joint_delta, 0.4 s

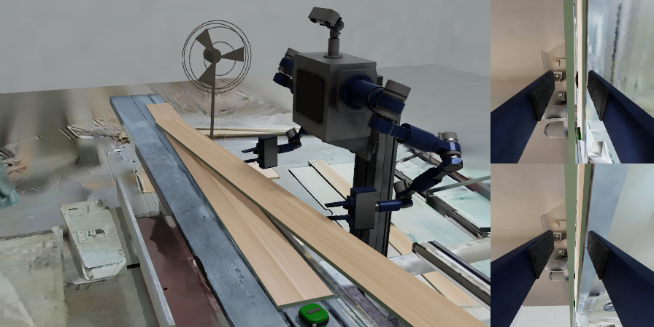R joints -152 72 131 -73 -14 -83 139, 135 -541 39, 98 19 -1, -2 3 -100, 43. L joints -23 -92 137 -77 -10 -80 138, 74 165 52, 99 -14 -1, 0 4 -100, 43. Camera 950 1673 865, -32 -88 -34, -94 35 0

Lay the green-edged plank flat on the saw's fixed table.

R509499498486497518499501 L494504498476495525494501
